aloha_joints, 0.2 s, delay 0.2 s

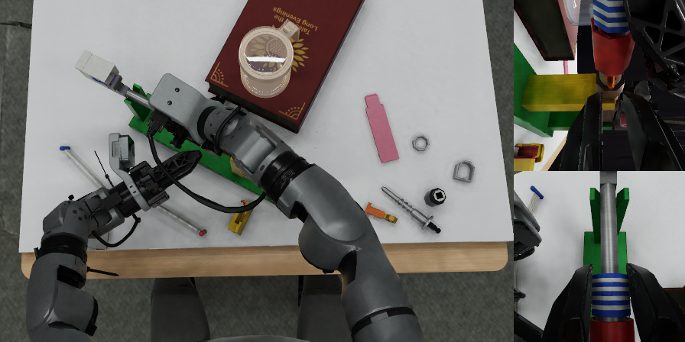R joints -71 1 59 59 46 28 18, 371 106 118, 36 63 -69, 87 -50 0, 25. L joints -32 34 -32 54 -90 48 -56, 306 74 111, 50 -87 -1, 0 -1 100, 15. Camera 125 -11 952, 18 -1 -98, -4 -100 0
[-0.551, 0.586, -0.551, 0.939, -1.572, 0.834, -0.975, 0.18, -1.245, 0.026, 1.026, 1.035, 0.805, 0.494, 0.309, 0.30]

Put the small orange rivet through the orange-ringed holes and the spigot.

[-0.530, 0.617, -0.549, 0.919, -1.569, 0.846, -0.994, 0.17, -1.245, 0.026, 1.026, 1.035, 0.805, 0.494, 0.309, 0.00]
